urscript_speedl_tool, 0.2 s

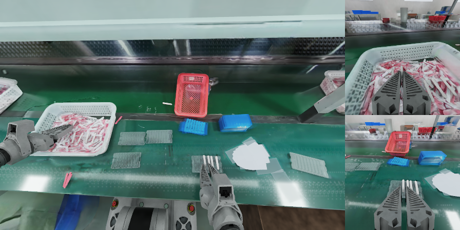R 114 587 111, -2 67 74, 100 0 3, 14. L -528 574 300, 16 64 75, 98 0 -21, 6. Camera 611, -4 85 53, 100 4 0

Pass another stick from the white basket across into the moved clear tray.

speedl(in_tool([0.086, -0.017, -0.072, 0.10, 0.09, -0.19]), a=5) # right
rq_move(222) # right
speedl(in_tool([0.083, 0.011, -0.079, -0.03, 0.02, 0.07]), a=5) # left
rq_move(255) # left
